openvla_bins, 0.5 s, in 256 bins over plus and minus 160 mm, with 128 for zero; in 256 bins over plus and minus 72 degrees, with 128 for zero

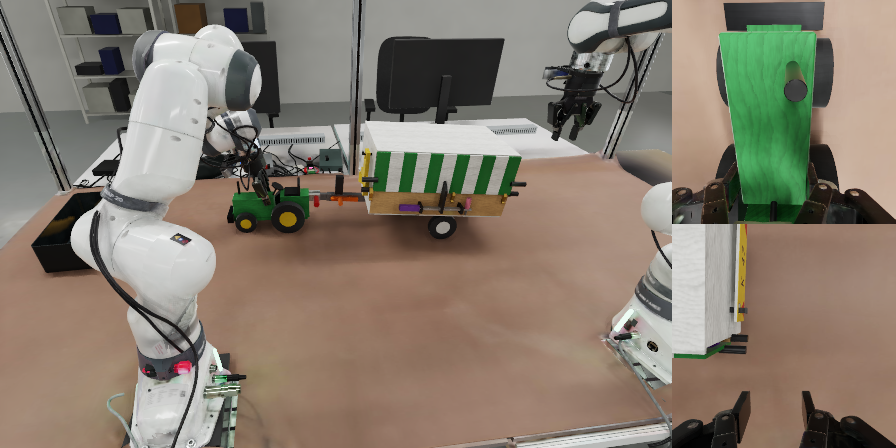R 629 -240 1070, -1 85 53, 99 -7 14, 46. L -226 -86 1305, 25 81 53, -9 -52 85, 55. Camera 723, 1 -85 -53

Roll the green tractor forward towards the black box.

128 128 128 128 128 128 138 89 129 125 128 128 128 45
